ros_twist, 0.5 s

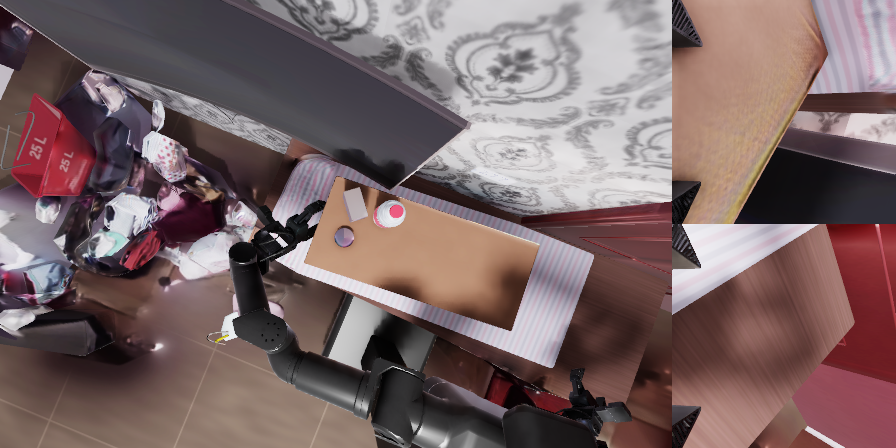R 171 -557 204, 54 -49 -69, -58 -81 13, 103. L 334 547 285, 66 -47 -58, 68 4 74, 103. Camera 270 483 1433, 4 2 -100, 40 -91 0

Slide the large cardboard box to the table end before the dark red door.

right_twist: {linear: {x: 0.000, y: 0.000, z: 0.000}, angular: {x: 0.00, y: 0.00, z: 0.00}}
right_gripper: {position: 0.103}
left_twist: {linear: {x: -0.018, y: -0.079, z: 0.026}, angular: {x: -0.18, y: -0.03, z: -0.18}}
left_gripper: {position: 0.103}
